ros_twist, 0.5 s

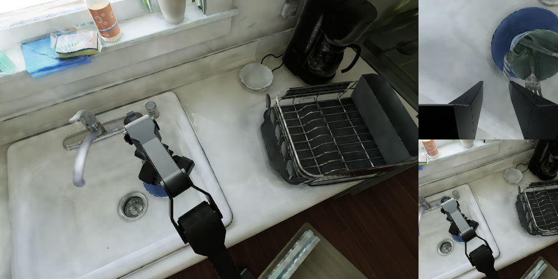R 439 -102 35, -10 -17 -98, 94 31 -15, 30. Camera 150 -1 750, 34 -32 -88, -68 -73 0

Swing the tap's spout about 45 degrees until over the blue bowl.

twist: {linear: {x: 0.015, y: 0.031, z: 0.084}, angular: {x: -0.03, y: -0.08, z: 0.09}}
gripper: {position: 0.030}
